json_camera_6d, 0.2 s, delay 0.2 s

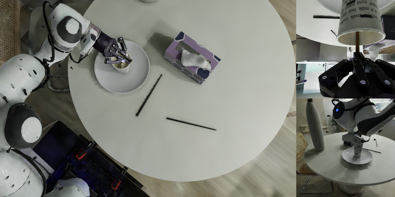R -85 -162 1156, 75 48 45, 47 -87 14, 10. Camera 1321, 0 -16 -99
{"arm": {"position": [-0.085, -0.162, 1.156], "rotation": [-0.461, -0.106, 0.881, 0.470, -0.871, 0.141], "gripper": 0.010}}

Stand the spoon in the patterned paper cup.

{"arm": {"position": [-0.082, -0.163, 1.155], "rotation": [-0.459, -0.105, 0.882, 0.467, -0.873, 0.139], "gripper": 0.004}}
